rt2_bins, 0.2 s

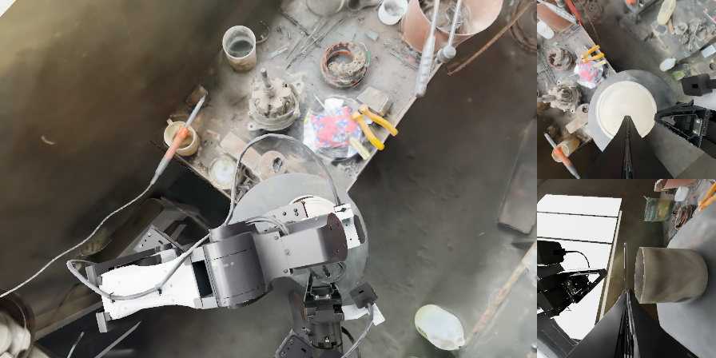R 224 -29 308, 74 67 10, 13 0 -99, 3. L 268 21 370, 40 -30 -87, -60 -80 0, 0. Camera 240 96 982, 8 6 -99, 59 -81 0

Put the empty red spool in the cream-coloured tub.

0 128 128 128 128 128 128 255 128 128 128 128 128 128 255
